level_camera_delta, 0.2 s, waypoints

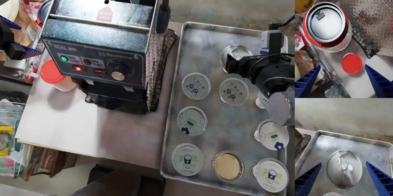R 280 566 284, -6 62 79, 100 0 8, 102. L -353 464 292, 30 90 31, 67 3 -74, 103. Camera 710, -5 97 25, 100 5 0

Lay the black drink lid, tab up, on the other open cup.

R500500500500501500501 L538494581517469482501
